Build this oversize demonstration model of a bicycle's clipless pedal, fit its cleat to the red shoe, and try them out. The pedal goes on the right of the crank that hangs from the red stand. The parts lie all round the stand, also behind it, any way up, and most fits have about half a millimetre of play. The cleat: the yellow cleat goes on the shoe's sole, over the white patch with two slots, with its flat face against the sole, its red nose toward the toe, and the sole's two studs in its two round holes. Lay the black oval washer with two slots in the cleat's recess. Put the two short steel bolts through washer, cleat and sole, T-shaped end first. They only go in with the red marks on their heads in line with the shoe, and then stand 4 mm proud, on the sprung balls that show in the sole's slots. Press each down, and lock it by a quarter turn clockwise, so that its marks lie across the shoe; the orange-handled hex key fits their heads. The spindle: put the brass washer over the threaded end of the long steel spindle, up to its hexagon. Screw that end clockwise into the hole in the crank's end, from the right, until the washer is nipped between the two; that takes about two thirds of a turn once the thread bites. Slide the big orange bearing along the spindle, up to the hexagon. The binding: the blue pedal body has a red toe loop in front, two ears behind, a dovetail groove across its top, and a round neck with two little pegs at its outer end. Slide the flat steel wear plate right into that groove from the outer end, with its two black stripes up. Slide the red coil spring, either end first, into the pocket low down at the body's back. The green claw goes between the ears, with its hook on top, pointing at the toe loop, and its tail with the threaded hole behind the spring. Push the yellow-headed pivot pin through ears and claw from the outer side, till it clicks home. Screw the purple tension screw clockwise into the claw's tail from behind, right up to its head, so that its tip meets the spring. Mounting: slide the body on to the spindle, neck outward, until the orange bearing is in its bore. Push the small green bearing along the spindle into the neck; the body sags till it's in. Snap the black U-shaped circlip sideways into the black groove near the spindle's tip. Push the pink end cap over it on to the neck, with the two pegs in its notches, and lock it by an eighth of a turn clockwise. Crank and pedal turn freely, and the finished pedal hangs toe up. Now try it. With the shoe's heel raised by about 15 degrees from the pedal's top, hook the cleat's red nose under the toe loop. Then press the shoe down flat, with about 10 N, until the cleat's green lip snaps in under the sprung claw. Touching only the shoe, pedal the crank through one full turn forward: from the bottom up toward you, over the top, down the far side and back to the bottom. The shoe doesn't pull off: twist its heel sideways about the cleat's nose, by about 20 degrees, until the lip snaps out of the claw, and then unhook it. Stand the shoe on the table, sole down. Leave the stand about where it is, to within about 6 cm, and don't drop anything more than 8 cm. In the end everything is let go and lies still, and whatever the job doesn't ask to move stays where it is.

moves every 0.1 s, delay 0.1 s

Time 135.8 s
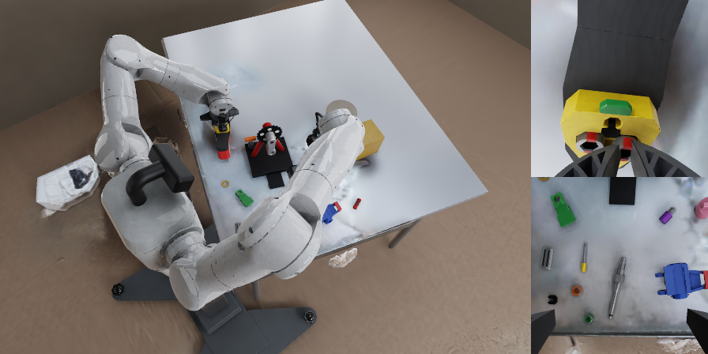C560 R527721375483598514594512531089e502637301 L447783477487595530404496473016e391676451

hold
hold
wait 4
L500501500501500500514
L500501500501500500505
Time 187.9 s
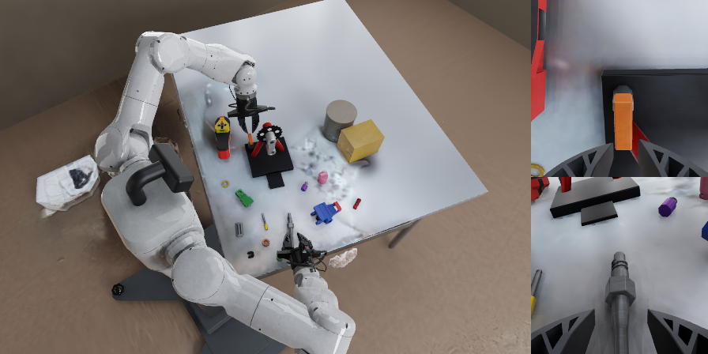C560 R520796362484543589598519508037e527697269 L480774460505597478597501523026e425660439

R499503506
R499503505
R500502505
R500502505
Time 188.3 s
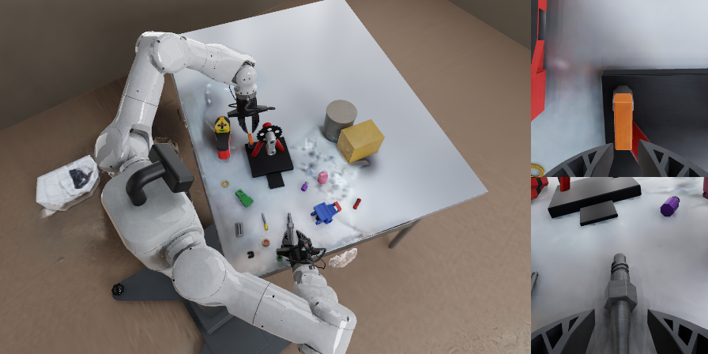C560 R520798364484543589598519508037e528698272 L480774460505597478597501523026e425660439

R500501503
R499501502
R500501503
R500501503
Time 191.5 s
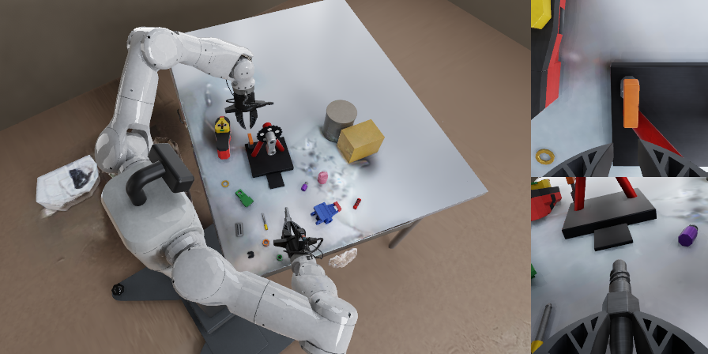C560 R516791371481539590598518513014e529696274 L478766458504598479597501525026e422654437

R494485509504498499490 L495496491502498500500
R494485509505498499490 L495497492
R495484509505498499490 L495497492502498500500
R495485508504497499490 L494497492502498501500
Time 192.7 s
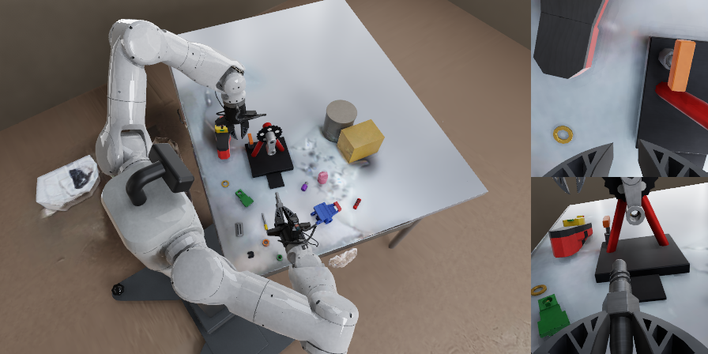C560 R508777379472526592596513526014e529694274 L471764445504599486594501534026e415644431

R495488507504498499490 L495499491501498500525
R493487507504498499490 L494501490502497500525
R493484509505497500490 L493501488502498501513
R493484510505497500490 L493500488502498501500
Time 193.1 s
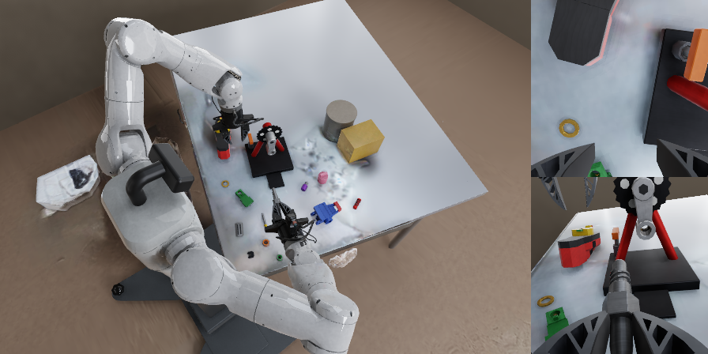C560 R506773381469523592595511529014e529693275 L468764441503599488593501537050e413642429

R494485509505498499490e499503498 L494500488
R494485509505498499490e499503497 L494500488502498500500
R494486508504498500490 L493501488502498501500
R495489506503498500490 L495500490502499501500
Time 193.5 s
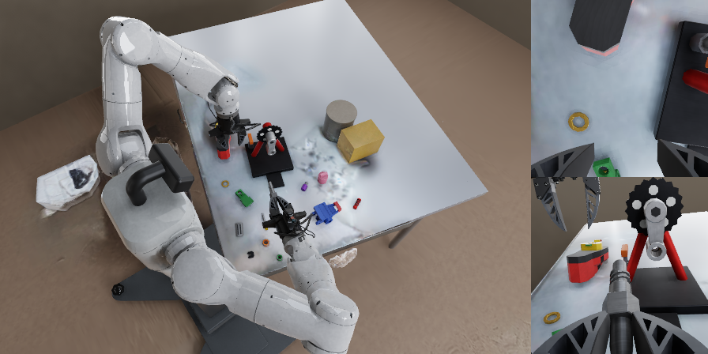C560 R503768385466518592594508533014e529694275 L465765436503600491592501540050e412640426

R494489506503497500490 L497502492
R494486508504497499490 L496505491501499500500
R494484509505497499490 L495507490501498500500
R493484509505497499490 L495506489502498501500
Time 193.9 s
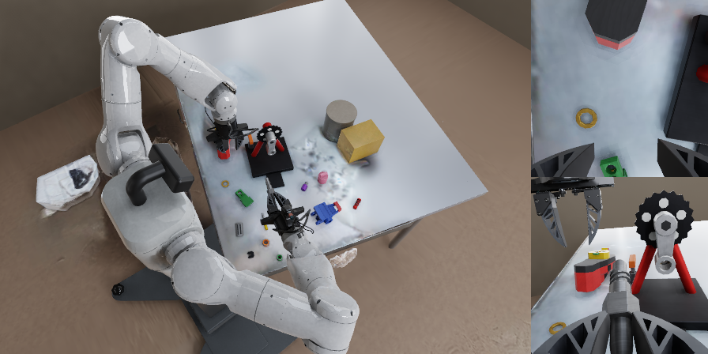C560 R501765387463515592593507536014e529694276 L463766432502600492591501542050e412639425

R492485509505497499490e500504499 L495506489
R492484509505497499490e500504499 L495506489501499500500
R494485507504498500490 L494507490501498500500
R495489506504498500490 L496505492
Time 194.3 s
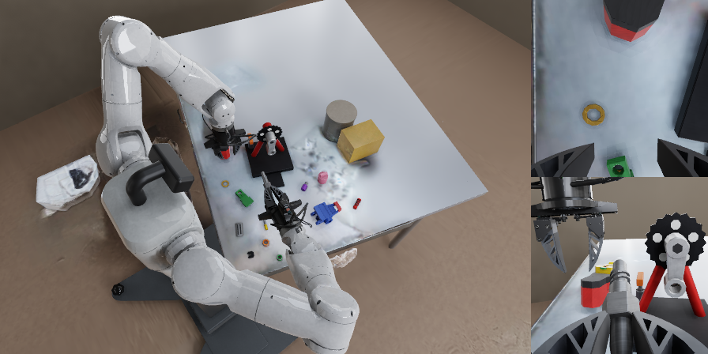C560 R498760390460511591592503540014e530694277 L461769428502600495590500544050e413639425

R494489506504498500490 L497508493501499501500
R494488506504498500490 L497512494
R494486507504498500490 L495513492501500501500
R493486508504497499490 L495513492
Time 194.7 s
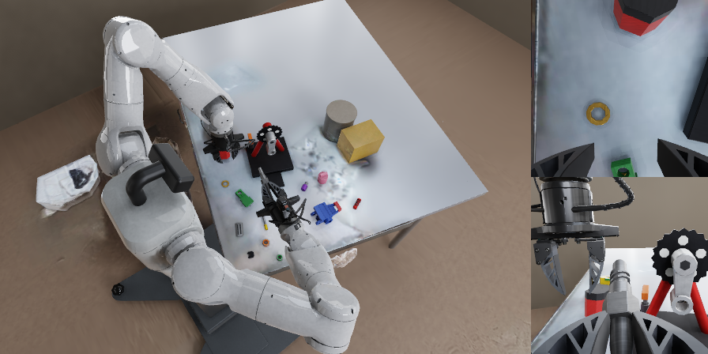C560 R496756392457507590590502543014e530694278 L460772426502600496589500546050e415640425

R493486508504497499490e500504500 L495513492501499501500
R494486508504497499490e500505499 L495514492
R495487506504498500490 L495514492500499501500
R497491504503499500490 L496508495
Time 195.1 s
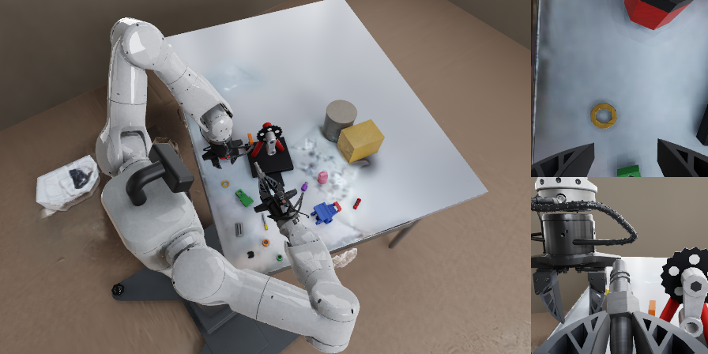C560 R493752394454504589589499546014e530695278 L459777423502600498588500547050e418641426

R497493503 L497508495
R497493503502499500490 L498510496501500500500
R497493503 L497511495
R498493503503499500490 L497510495500499501500
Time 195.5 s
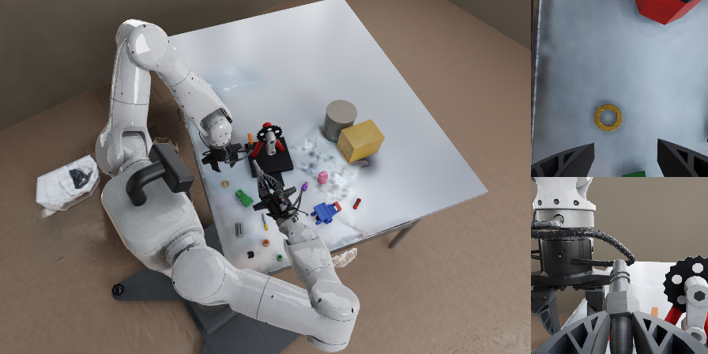C560 R492750395453502588588498547014e531695279 L458781421502600498588500548050e421644428

R498493503 L497509495
R498495503 L497509496
R499495502e499506497 L497508496
R498495502502499500490e499506496 L498507497501500501500
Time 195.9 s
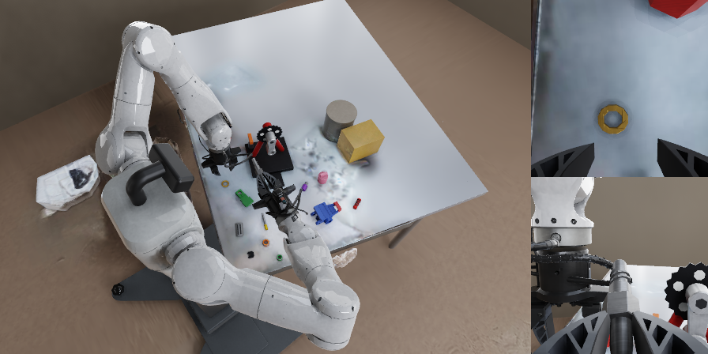C560 R492749396453501588588497547014e531695280 L457784420501600498587500549050e423646429

R499495502 L498506497
R500496502 L499506497
R500495502 L498505497
R499495502 L499504498
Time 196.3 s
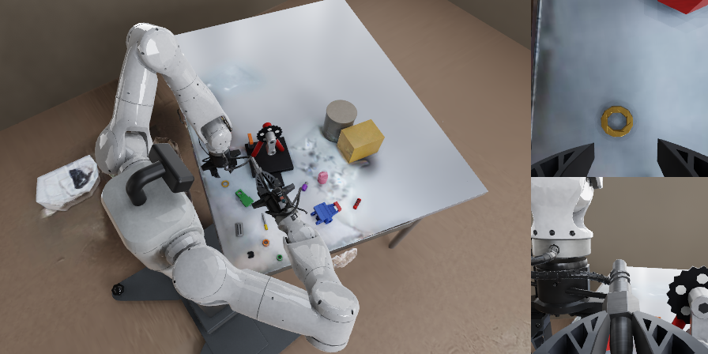C560 R491748397452500588588497548014e531697279 L456787419501600499587500549050e425648430

R499496501 L499504498
R500496501 L499504498
R501497501 L499504498501499500500
R501497501 L499504498
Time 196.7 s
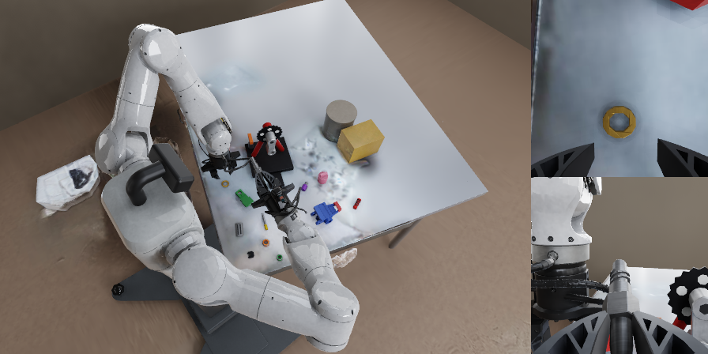C560 R490748397452500588588497548014e531697279 L456788418501600499587500550050e426649431

R501497501 L498504498
R500497501e499505497 L499503498
R500497501e499505497 L499503498
R501498500 L499504498
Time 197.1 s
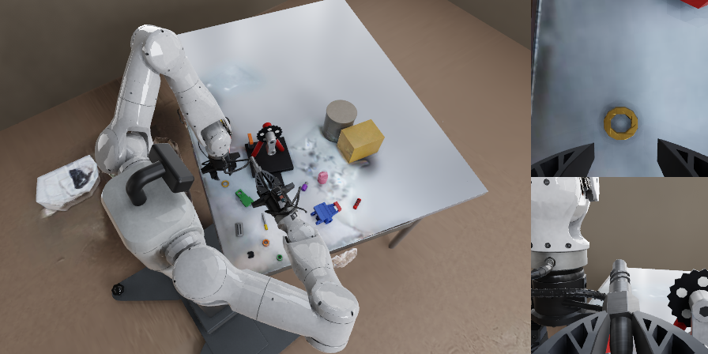C560 R490747397452500588588496548014e530697279 L456789418501600500586499550050e427650431

L498504498
L499504498
L499503498
L499502499
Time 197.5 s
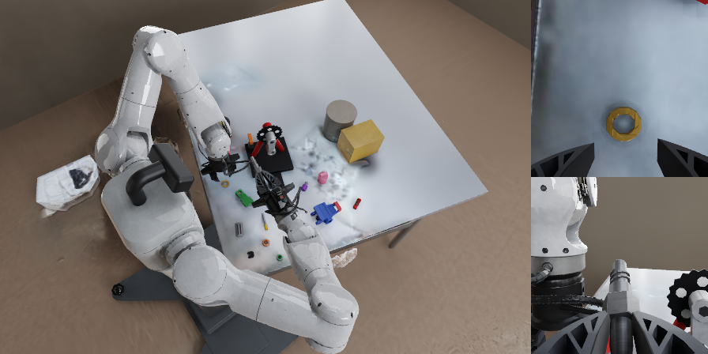C560 R491747397452499588588496548014e530698278 L456791417501600500587500550050e428651432

hold
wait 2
L500502500
L500503500
L500504500
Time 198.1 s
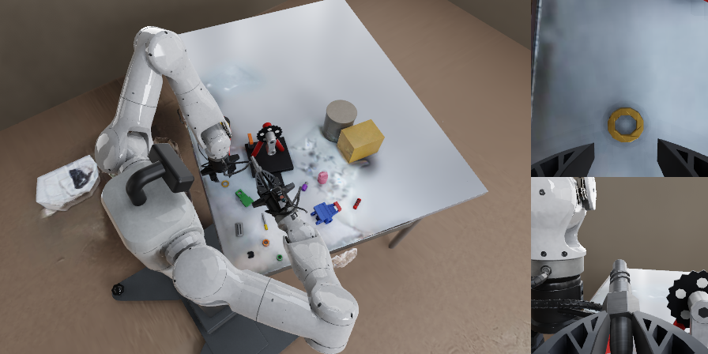C560 R491747397452499588588496548014e530698278 L455791417501600500587500550050e428651432

L501504500
L501504500
L501504501
L500503500
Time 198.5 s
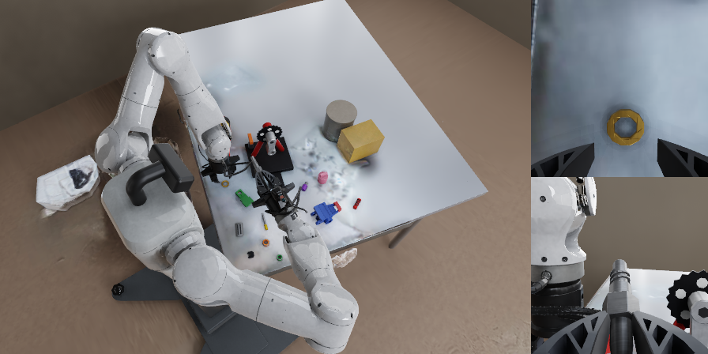C560 R491747397452499588588496548014e530698278 L455793417501600500587500550050e429653432

L500503500
L500503500
L500504500
L501504500
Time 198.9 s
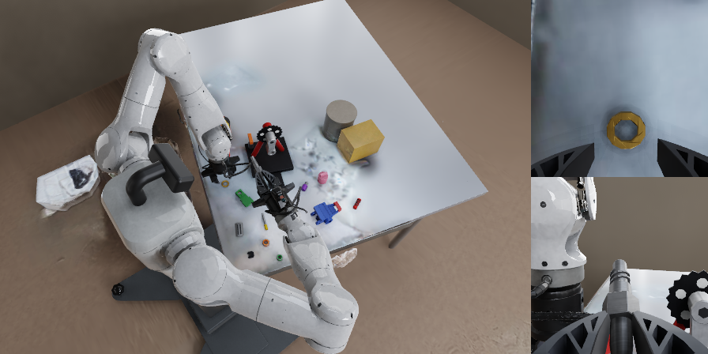C560 R491747397452499588588496548014e530698278 L455794417501600500586500550050e430654433

L501504500
L501504501
L500503500
L500503500
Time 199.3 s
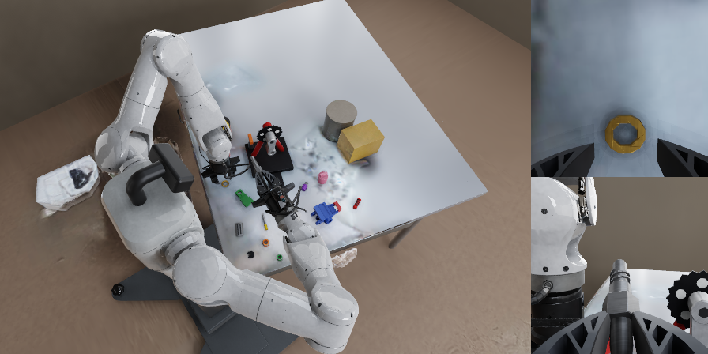C560 R491747397452499588588496548014e530698278 L455796417501600500587500550050e431655433

L500504500
L500504500
L500504500
L501504500
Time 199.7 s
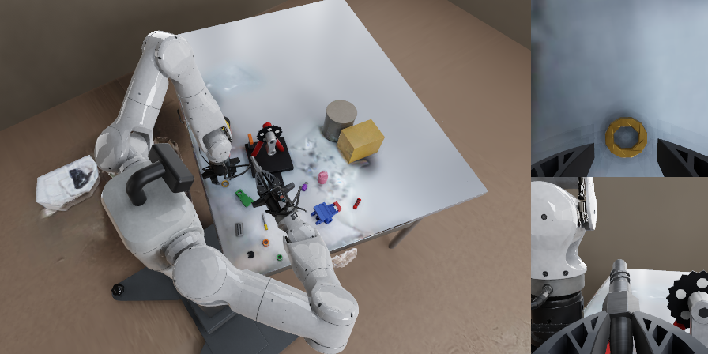C560 R491747397452499588588496548014e530698278 L455797417500600500587500550050e432656434

L501504500
L501503500
L500503500
L501503500
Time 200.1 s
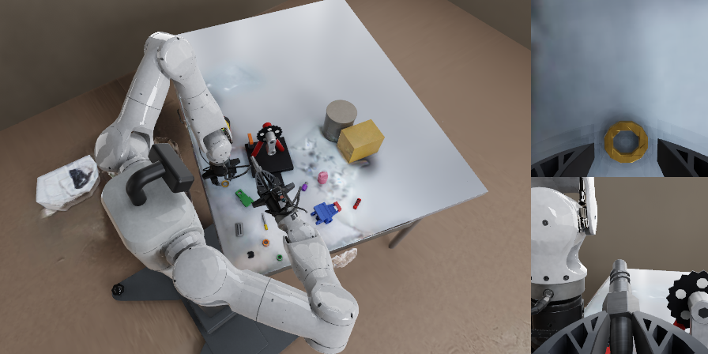C560 R491747397452499588588496548014e530698278 L455798417500600500587500550050e433657434

L501504500500500501500
L501504500
L500504499
L500504500
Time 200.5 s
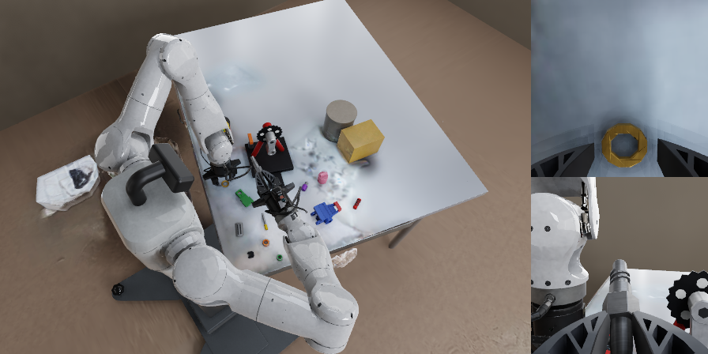C560 R491747397452499588588496548014e530698278 L456800417500600500587500550050e434659434

L500503500
L500502500
L500502500
L501502500
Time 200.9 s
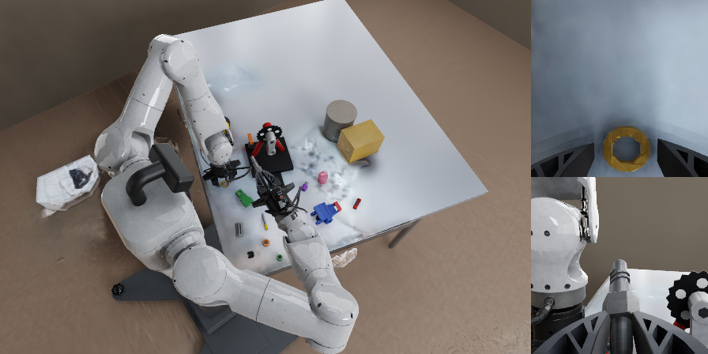C560 R491747397452499588588496548014e530698278 L455801417500600500586501550050e434660435

L501502500
L501502500
L501502500
L501502500
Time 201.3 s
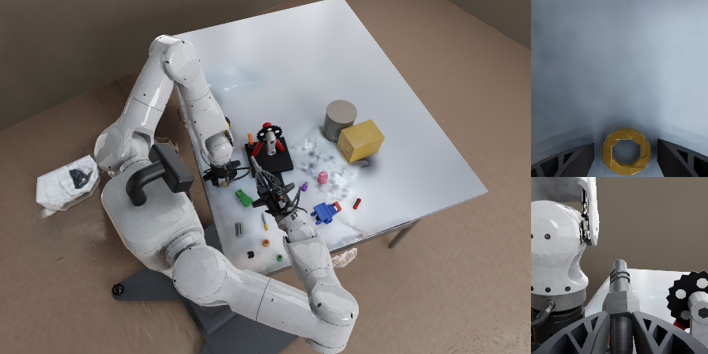C560 R491747397452499588588496548014e530698278 L455802417499600500586501550050e435660435

L500500500
hold
L500499500
L500498500
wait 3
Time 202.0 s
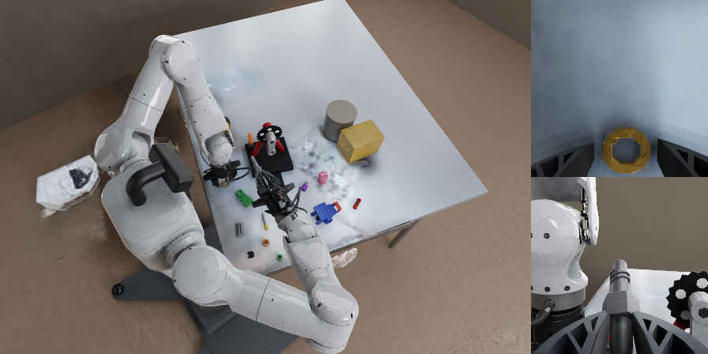C560 R491747397452499588588496548014e530698278 L455801417500600500587500550050e435660435

L500499501500500500460
L500500500500500500460
L500500500500500500463
L500500500500500500471
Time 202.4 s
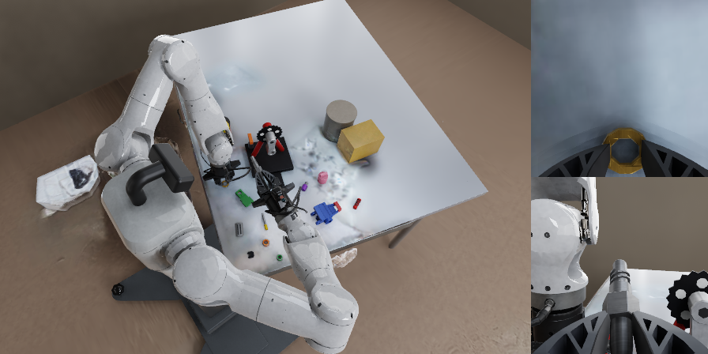C560 R491747397452499588588496548014e530698278 L455801417500600500587500550029e435660435

L500500500500500500471
L500500500500500500471
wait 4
L500495500
L500491500
L504479500497500498490
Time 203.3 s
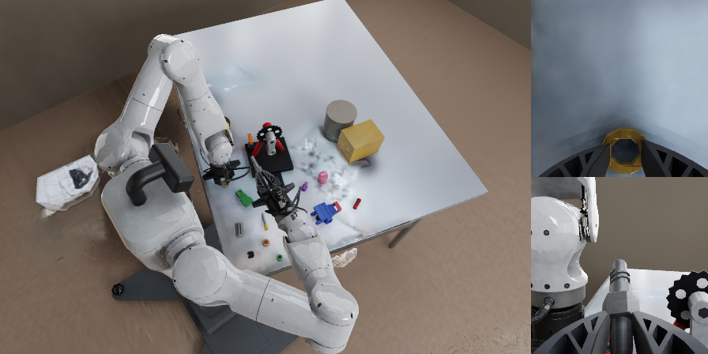C560 R491747397452499588588496548014e530698278 L455800417499600500587501550029e433658434

L506468499495500497490
L513456501492499494490
L517450500488499491490
L520446502487499489490
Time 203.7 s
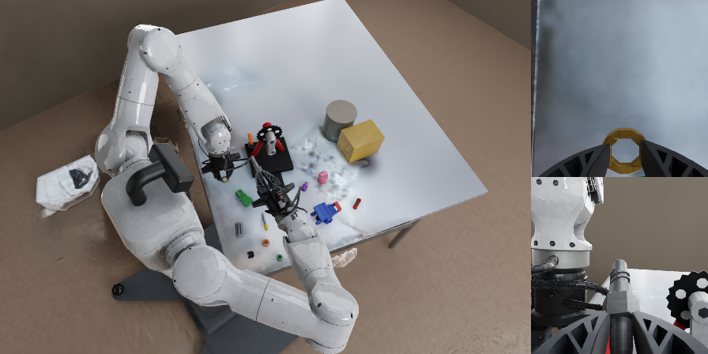C560 R491747397452499588588496548014e530698278 L457786415504599488587503549029e422649433

L520445501487499490490
L521445502487499490490
L520446501487498489490
L515461502490494494490
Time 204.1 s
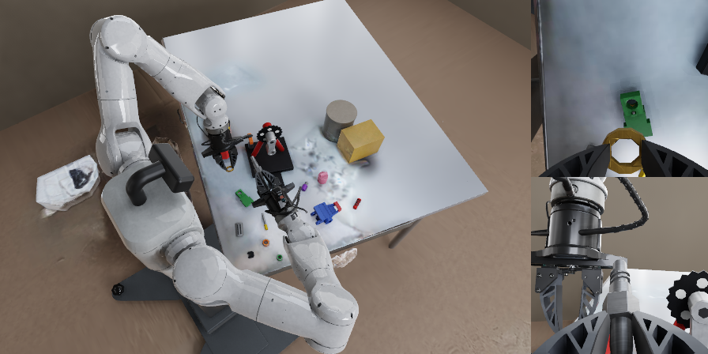C560 R491747397452499588588496548014e530698278 L464765414516593467587502549029e403643431

L511476503493492498490
L507483501494492500490
L505483501494491501490
L504489501495489503490
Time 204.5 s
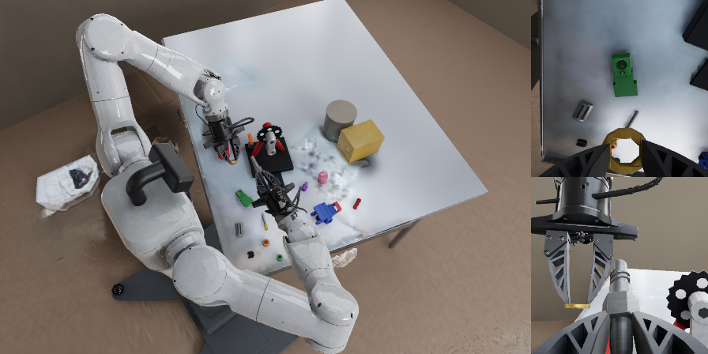C560 R491747397452499588588496548014e530698278 L468754414523588459581506558029e395642430

L503495502496487505490
L501498501496487506490
L500498501496488505490
L500498501496488505490
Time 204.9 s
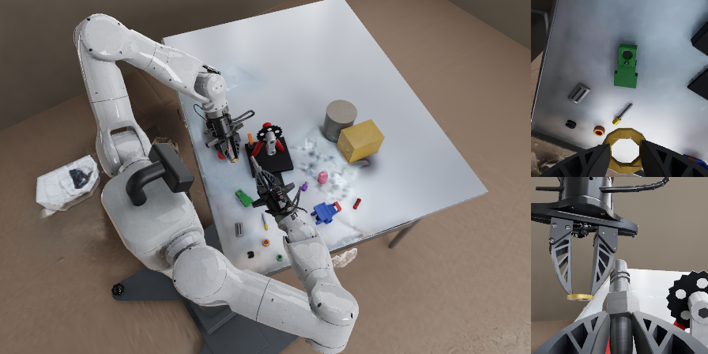C560 R491747397452499588588496548014e530698278 L469752414524587457568516571029e394642430

L501498501496487506490
L501499502493474513490
L501500502490462519490
L500500501492469516490e502497497
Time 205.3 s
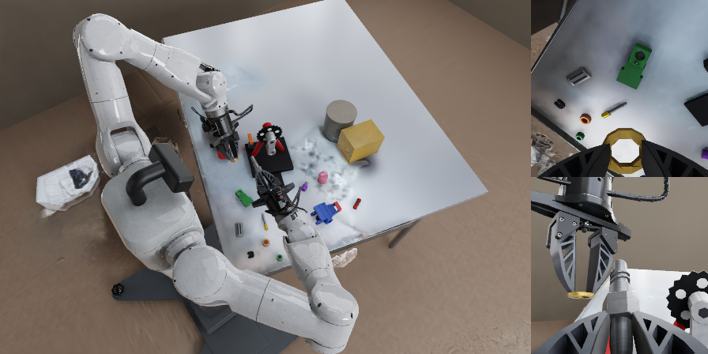C560 R491747397452499588588496548014e530698278 L469751414525586456538533587029e395641429

L500499501494479511490e501499498
L501498499494481508490
L501499501494481509490
L501498500493486507490
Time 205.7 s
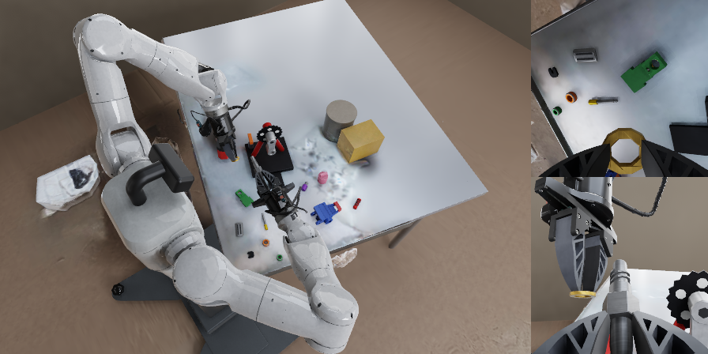C560 R491747397452499588588496548014e530698278 L469751414526586456504544590029e396640427

L504497501494490503490
L504496500493491503490
L504495500493491503490
L509490499489495498490
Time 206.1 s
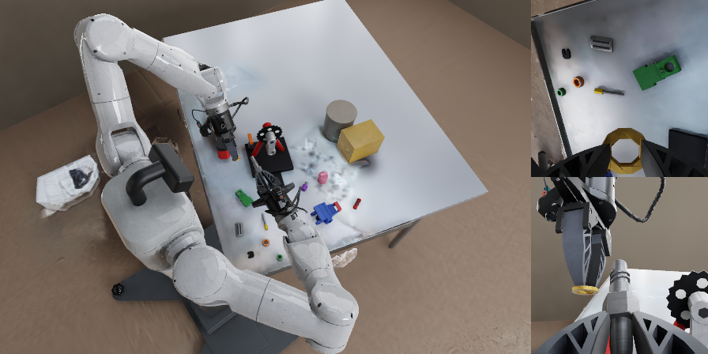C560 R491747397452499588588496548014e530698278 L471749413528583452483554583029e397640428

L513486497486498493490
L516484497484499491490
L517483497484500491490
L516484498485500492490
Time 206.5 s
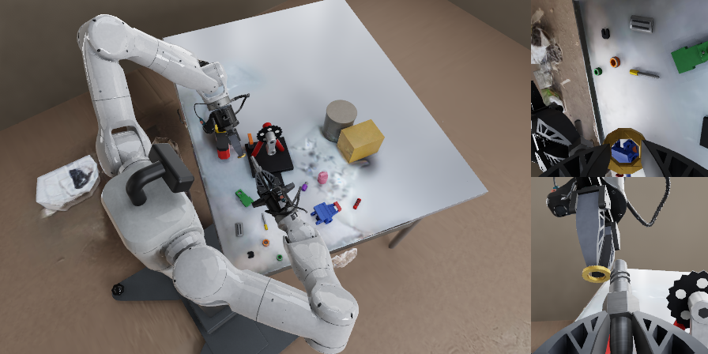C560 R491747397452499588588496548014e530698278 L475744412536571439486569571029e395644433

L514485497486499492490
L510490498489499495490
L507494499493500496490
L504498499497500498490
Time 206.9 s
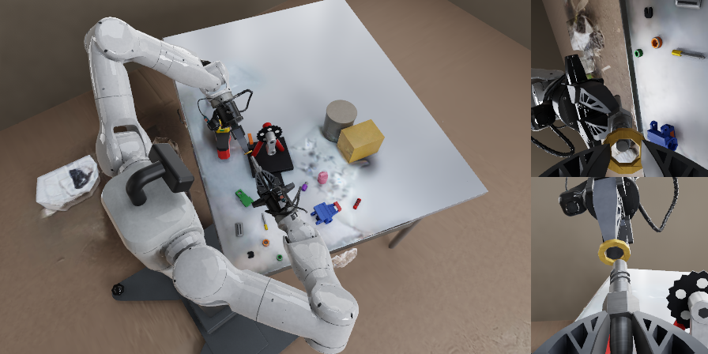C560 R491747397452499588588496548014e530698278 L481737411543553427494582557029e394652439

hold
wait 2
L501500499
L502501498
L502502497
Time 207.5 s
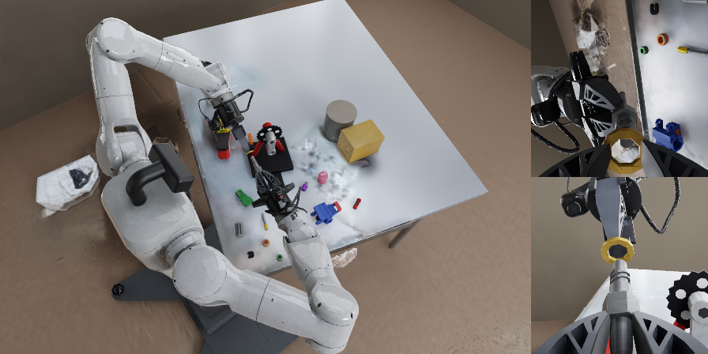C560 R491747397452499588588496548014e530698278 L482737411544551426495584555029e394653440

L501502497499501500490
L501502497
L502502498
L502502498
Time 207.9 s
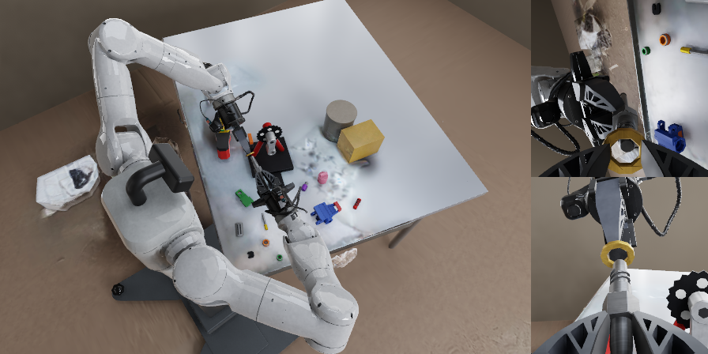C560 R491747397452499588588496548014e530698278 L483738410544550425496584554029e396654441

L502502498
L502502497
L502502497
L501502497499501500490
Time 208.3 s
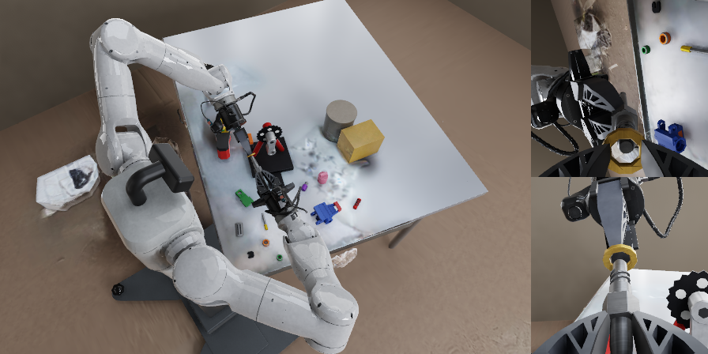C560 R491747397452499588588496548014e530698278 L484738409544550425496584554029e397654441

L501502497
L502502498
L502502497
L502502498
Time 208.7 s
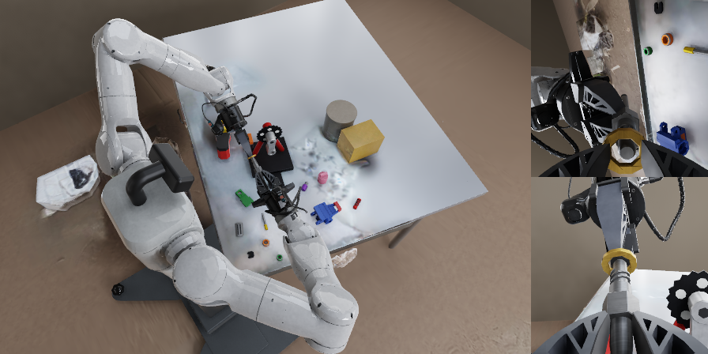C560 R491747397452499588588496548014e530698278 L484739408544549425496585553029e398654441

L501502497
L501502497
L501501497
L501501498
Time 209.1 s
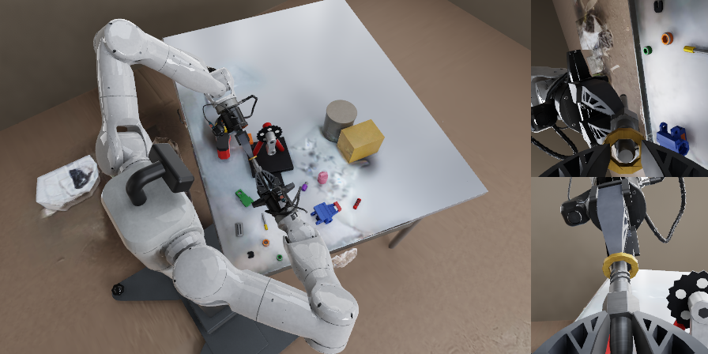C560 R491747397452499588588496548014e530698278 L485740407544549425496585553029e398654441

L501501498
L501502497
L501502497
L501502497
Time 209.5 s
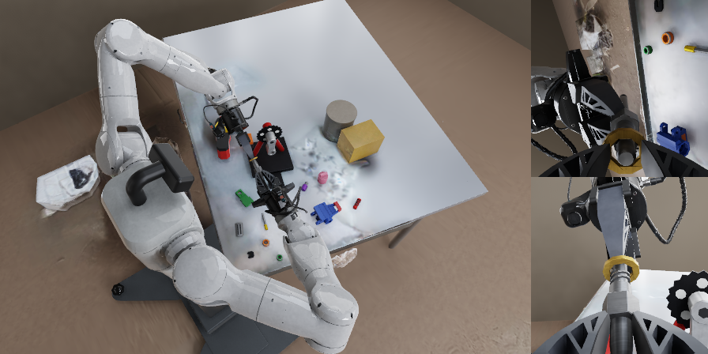C560 R491747397452499588588496548014e530698278 L485740406544549425496585553029e399654441

L501501497
L501501497
L501502497
L501502496
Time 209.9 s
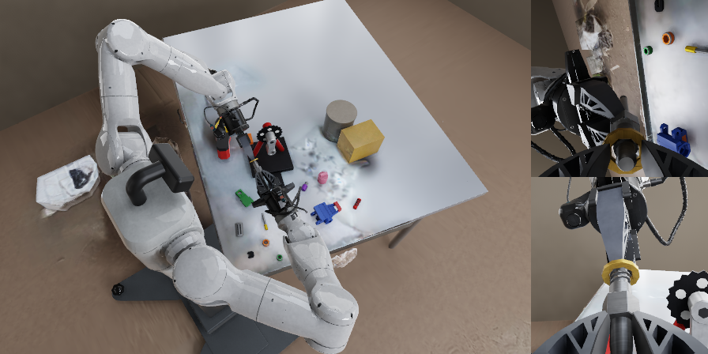C560 R491747397452499588588496548014e530698278 L486741405544549425496585553029e400655441

L501501497
L501501497
L502502497
L501502496
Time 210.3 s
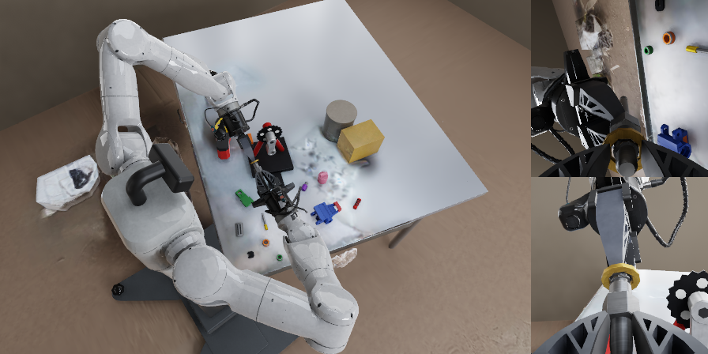C560 R491747397452499588588496548014e530698278 L486741404544549425496585553029e400655441

L501501497
L501501497
L501502497
L501502497
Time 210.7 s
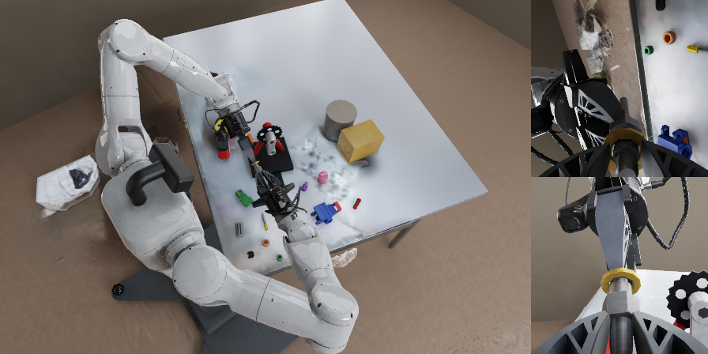C560 R491747397452499588588496548014e530698278 L487742403544549425496585553029e401655442

L501502497
L501501497
L501502497
L502502497
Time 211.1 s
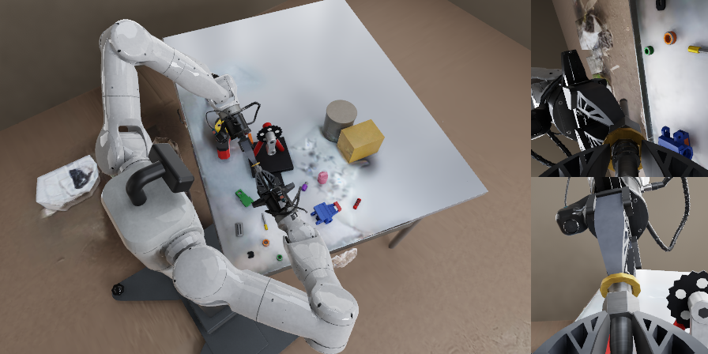C560 R491747397452499588588496548014e530698278 L487743403544549425496585553029e402655442

L501501497
L501501497
L501501498
L501501498
